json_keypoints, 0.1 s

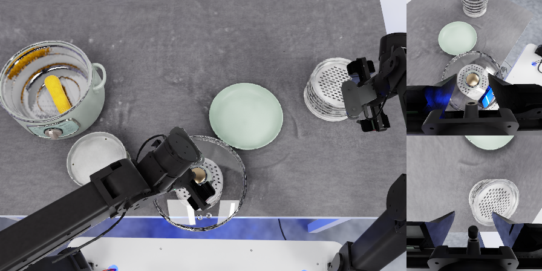R 392 -363 116, 21 3 -98, 96 16 21, 88. L 211 23 158, 35 -45 -82, -80 -60 -1, 73. Camera -1 -3 884, 37 2 -93, 0 -100 -2
{"right": {"points": [367.0, -367.0, 233.7, 340.1, -371.6, 105.0, 444.0, -354.3, 127.8]}, "left": {"points": [168.8, 76.9, 256.0, 173.4, -5.1, 157.0, 247.9, 50.2, 158.1]}}

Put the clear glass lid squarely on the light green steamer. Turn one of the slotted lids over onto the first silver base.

{"right": {"points": [367.7, -363.5, 214.0, 341.4, -368.0, 85.2, 445.2, -350.6, 108.5]}, "left": {"points": [167.8, 79.6, 229.0, 173.0, -2.0, 130.0, 246.5, 52.6, 131.2]}}
